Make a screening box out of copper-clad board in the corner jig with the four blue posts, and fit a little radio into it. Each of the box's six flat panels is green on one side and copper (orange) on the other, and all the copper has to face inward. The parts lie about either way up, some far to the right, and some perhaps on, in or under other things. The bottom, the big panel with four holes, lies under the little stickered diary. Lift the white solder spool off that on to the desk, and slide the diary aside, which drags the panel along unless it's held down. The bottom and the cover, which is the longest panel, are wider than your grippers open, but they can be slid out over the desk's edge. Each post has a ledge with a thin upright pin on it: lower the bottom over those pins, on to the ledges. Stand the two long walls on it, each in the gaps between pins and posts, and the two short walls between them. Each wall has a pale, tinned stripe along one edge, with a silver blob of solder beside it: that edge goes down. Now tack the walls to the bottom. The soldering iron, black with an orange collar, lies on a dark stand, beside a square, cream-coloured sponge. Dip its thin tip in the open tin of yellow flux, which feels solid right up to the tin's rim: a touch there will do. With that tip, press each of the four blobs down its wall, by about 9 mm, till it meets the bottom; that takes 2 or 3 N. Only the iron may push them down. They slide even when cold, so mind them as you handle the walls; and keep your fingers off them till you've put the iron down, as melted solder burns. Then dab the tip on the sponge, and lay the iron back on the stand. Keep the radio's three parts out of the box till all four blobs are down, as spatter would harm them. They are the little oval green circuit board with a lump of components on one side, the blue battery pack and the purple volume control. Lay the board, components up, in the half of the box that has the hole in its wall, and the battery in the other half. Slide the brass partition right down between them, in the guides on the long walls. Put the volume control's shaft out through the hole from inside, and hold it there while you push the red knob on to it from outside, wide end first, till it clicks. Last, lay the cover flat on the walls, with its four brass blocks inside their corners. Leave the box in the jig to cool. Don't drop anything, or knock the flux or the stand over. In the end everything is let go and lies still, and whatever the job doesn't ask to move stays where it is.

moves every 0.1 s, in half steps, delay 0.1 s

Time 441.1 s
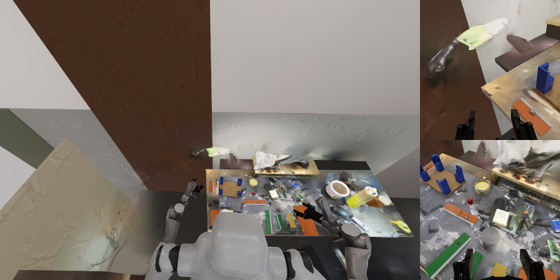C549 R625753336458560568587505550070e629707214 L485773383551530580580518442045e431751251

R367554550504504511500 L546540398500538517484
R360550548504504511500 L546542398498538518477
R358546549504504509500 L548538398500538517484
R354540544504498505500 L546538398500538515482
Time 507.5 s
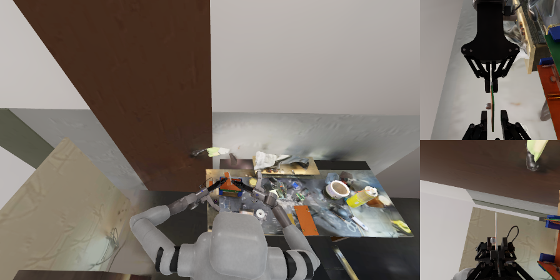C549 R535750378411492546501598519002e618746271 L530750381587489549502598519020e413724307

L502496506500500500481
L499496503500500500490
hold
hold
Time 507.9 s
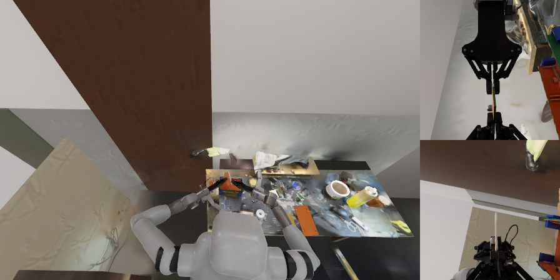C549 R535750378411492545501598519002e618746271 L531749381587489548502598519003e414724308

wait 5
R503500501500500500518
R502500499500500500518
R500500500500500500514
hold
hold
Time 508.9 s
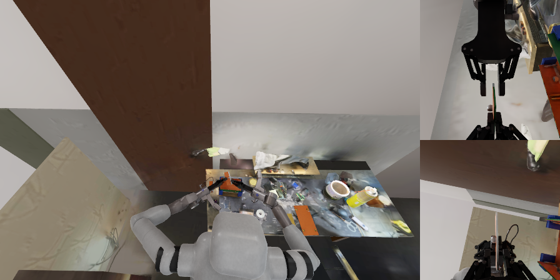C549 R535749378411492545501598519019e619746271 L531749382587489549502598519002e413723308

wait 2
R515504494 L500504500499502509499
R527504487 L498506501498502518499
R545508478500500496500 L494504502496504534499
R554508473502500495500 L494508502494506545499
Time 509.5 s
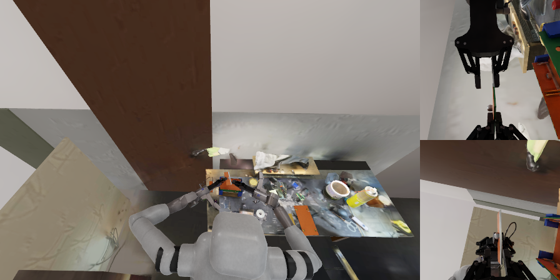C549 R539749375411492545501598520019e621744269 L530752382588503548488598516002e411719309

R550512478512500480500 L490502506494506556499
R538514483518500469500 L488506507491508566499
R540506487528500457500 L488500507493508569499
R545510484535500446500 L488500509495506571499
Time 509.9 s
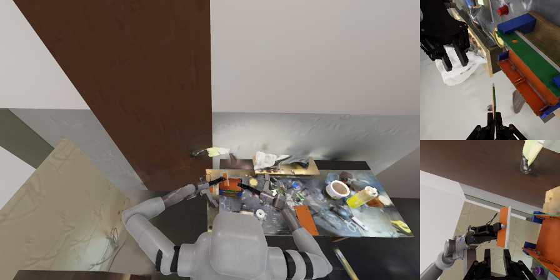C549 R548752372411504545520593532019e629738265 L526757384578546543445583510002e409708313

R551510482539498442500 L491498505495506571499
R552512480541498439500e545444472 L493500503495508571499
R553514481541496439500e540442470 L493500505496508568499e572464569
R553512481541496439500 L492502507498504565499e584466566
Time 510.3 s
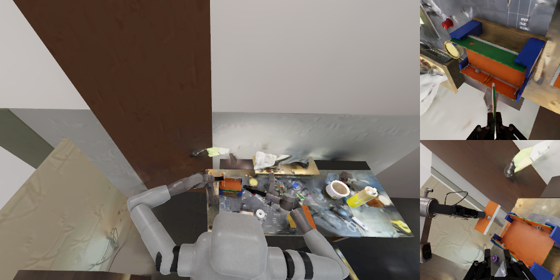C549 R558754369417528549554563556019e638726260 L522759385545582537411545509002e419698324

R549514483538494442500 L496500506498504555499
R543514483533494446500 L495500504497504548499
R538514487527494455500 L493504505498502539499
R532512488525494460500 L497506503500502532499e564446527
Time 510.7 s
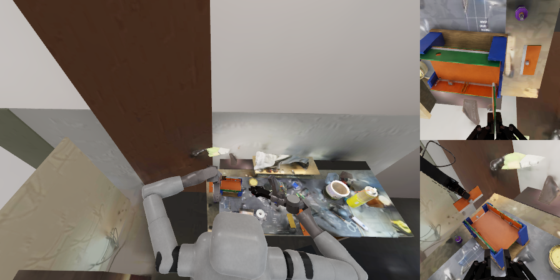C549 R567756367429543555568523569019e644714256 L520760385514593534401511510002e433691334

R526512490519494467500 L496520501500502522499e545450517
R520510490513494473500 L494526507501500514499
R513506495509496484500e504484494 L494528502500500506499
R507504497506498489500e500496494 L499522498
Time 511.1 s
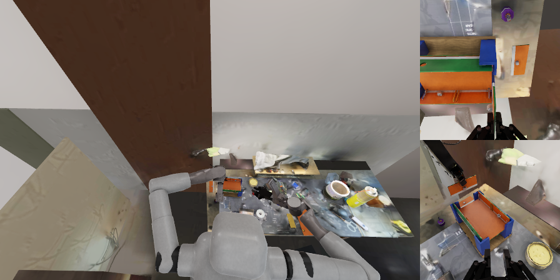C549 R572757365436550558568502573019e647706255 L520764386504594534401501510003e440685336

R504504499 L499514498e509478501
L499508498e509474501
L497498503
hold
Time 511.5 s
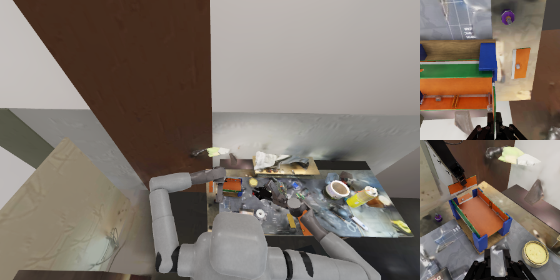C549 R572758365437550559568500573019e647706255 L519765386504594534401501510003e441684337

hold
hold
L502504499503500501499
L502506499504500500499
L503506497506500500499
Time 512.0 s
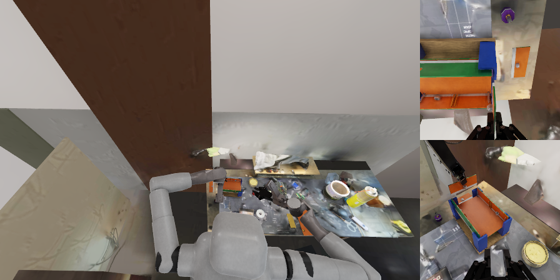C549 R572758365437550559568499573019e647706255 L520766386504593536400500510003e442683337

L505506496506500500499e506474500
L502510495504502500499e509470501
L498504501507502502499
L498506501
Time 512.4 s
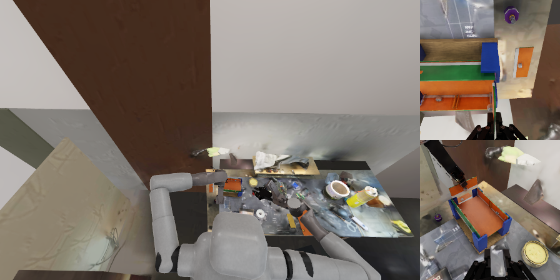C549 R572758365437550559568499573019e647706255 L520767386504592540400500510003e443680337

L501508497
L501508497e509484501
L500508496e509480501
L497502499
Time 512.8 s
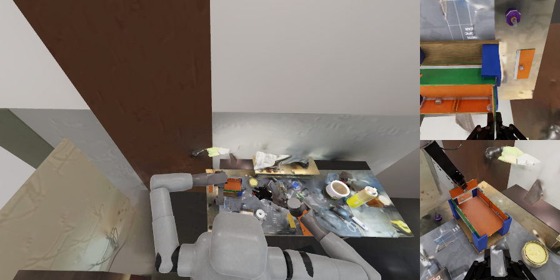C549 R572758365437550559568499573019e647706255 L520768385504591540400501510003e443679337

L498502494
L500502494498500501499
L499502496496500501499
L500502500494500500499e509486501
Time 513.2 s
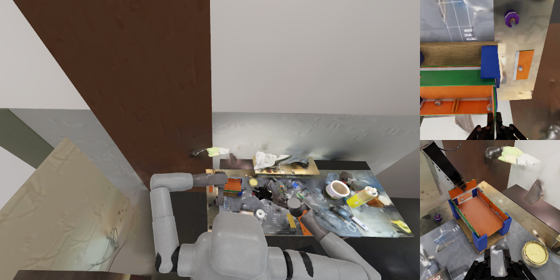C549 R572758365437550559568499573019e647706255 L520769385504592539400500510003e444677337

Le511484500
L501500502496502501499
L499502503494502502499
hold
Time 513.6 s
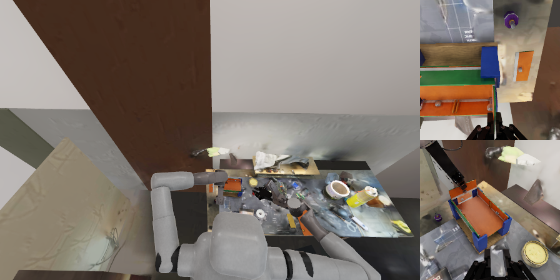C549 R572758365437550559568499573019e647706255 L520769385504593536401500510003e445675337

L501502502496500500499
L502506499
L501506502
L502508499e509494501
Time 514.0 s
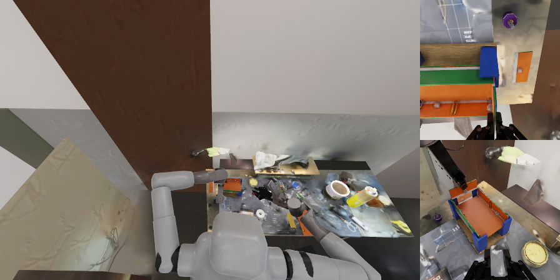C549 R572758365437550559568499573019e647706255 L520769385504594534401500510003e446675337

L500508500e509492501
L498506501
L498508501
L501508502
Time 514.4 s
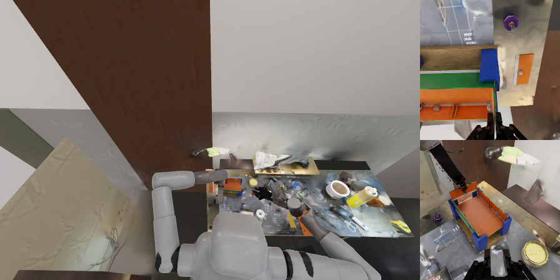C549 R572758365437550559568499573019e647706255 L520771385504594534401500511003e447675337

L499508503
L500506500
L499506498
L499504498
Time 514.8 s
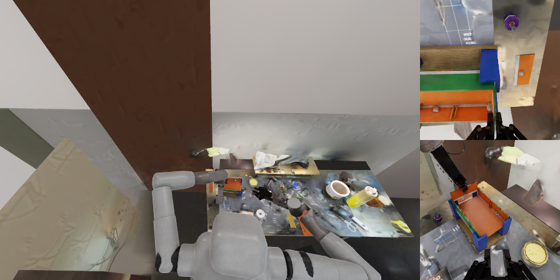C549 R572758365437550559568499573019e647706255 L520771385504594534401500510003e447675337

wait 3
L500506500
L500508500
L499510498
L500510500
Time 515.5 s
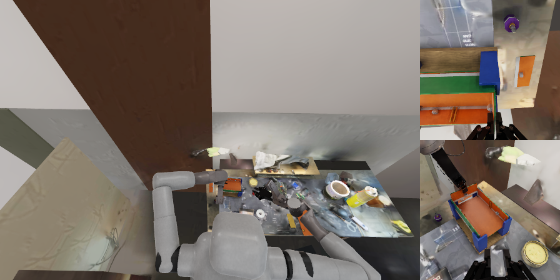C549 R572758365437550559568499573019e647706255 L520773385504594534401500510003e447676337

L500512500
L500512500
L500512500
L501512502
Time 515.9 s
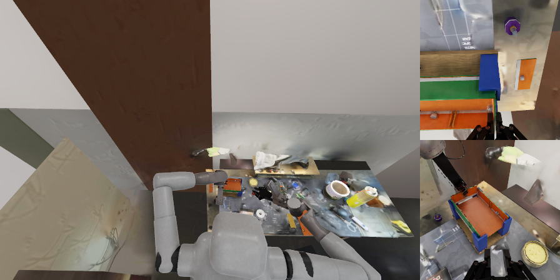C549 R572758365437550559568499573019e647706255 L520775385504594534401500511003e448677337

L501512502
L500512500
L500508500
L498506501
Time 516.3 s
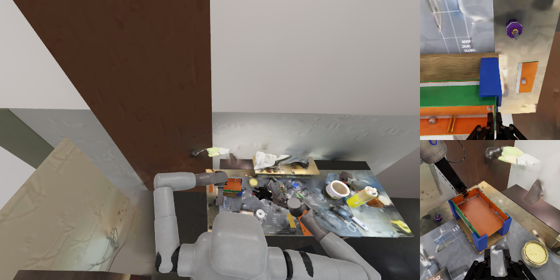C549 R572758365437550559568499573019e647706255 L520777385504594534401500511003e448678338

L498504501
L498504501
L498504501
L498504501
L498504501
L497504499
L499504498
L499504498
L497504499
L497504499
L499504498
L499504498
L497504499
L497504499498500501514
L499504498498500501514
L499504498500500500511
hold
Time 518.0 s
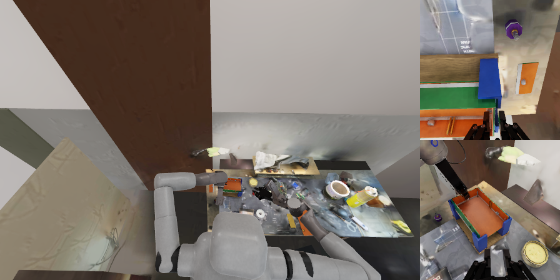C549 R572758365437550559568499573019e647706255 L520778385504594534401500510015e448678338

hold
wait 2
L500486500
L500474500
L500454500
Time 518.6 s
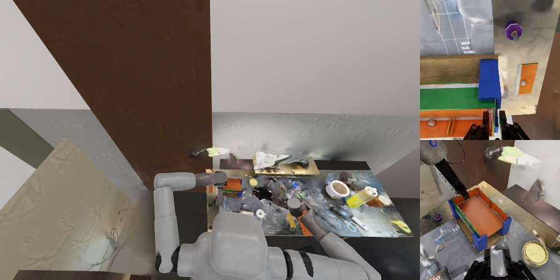C549 R572758365437550559568499573019e647706255 L520776385504594534401500511015e447677337

L501442497
L493450498498500501500
L485464500496498500500
L459486505487496499506
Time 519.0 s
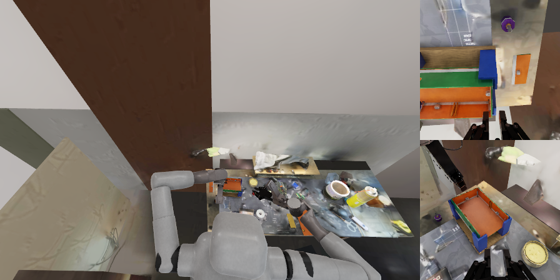C549 R572758365437550559568499573019e647706255 L518768384503595532400500510015e444674336

L441500508480496499506
L431524516478492500518
L432542514477492501516
L445564508475492501523
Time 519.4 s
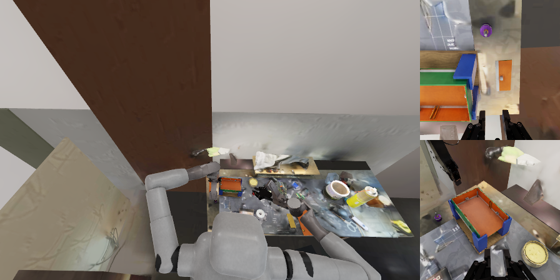C549 R572758365437550559568499573019e647706255 L506771385503599516400502507033e441676335

L462574506475492503515
L483570500480494504511
L500560500486496503500
L506540500491498504500
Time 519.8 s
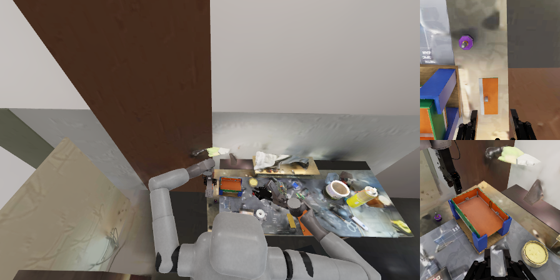C549 R572758365437550559568499573019e647706255 L502784385501600502400501503049e444683337

L506526498494498502500
L503510501
hold
hold
